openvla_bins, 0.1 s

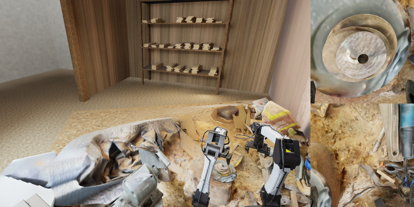R 698 348 1202, 19 81 56, 82 18 -54, 97. L 478 416 1256, 20 93 30, 73 6 -68, 98. Camera 998, 0 -91 -41

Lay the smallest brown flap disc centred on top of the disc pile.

128 128 128 128 128 128 255 118 123 126 132 119 127 255
